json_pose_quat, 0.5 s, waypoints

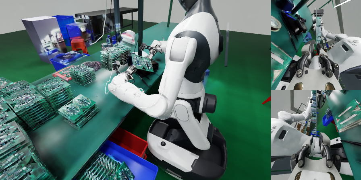R 298 -64 241, -23 97 -11, 49 2 -87, 21. L 324 138 256, 10 -99 4, -49 -2 87, 4. Camera -118 861 703, 40 -67 -62, -86 -51 0
{"right": {"position": [0.298, -0.064, 0.241], "rotation": [0.662, -0.695, -0.266, -0.090], "gripper": 0.021}, "left": {"position": [0.324, 0.138, 0.256], "rotation": [0.687, 0.679, -0.140, 0.217], "gripper": 0.004}}

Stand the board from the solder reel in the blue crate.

{"right": {"position": [0.303, -0.084, 0.242], "gripper": 0.022}, "left": {"gripper": 0.000}}
